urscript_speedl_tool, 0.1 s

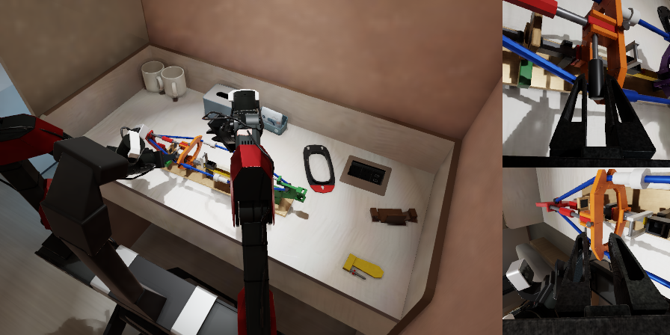R -108 675 730, -59 60 54, 56 78 -27, 15. L -234 743 712, 61 47 64, 78 -50 -37, 12. Camera 854, 0 74 67, 100 0 0

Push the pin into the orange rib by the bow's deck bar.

speedl(in_tool([0.000, 0.000, 0.000, 0.00, 0.00, 0.00]), a=5) # right
rq_move(213) # right
speedl(in_tool([0.011, 0.000, 0.004, 0.00, 0.00, 0.00]), a=5) # left
rq_move(255) # left
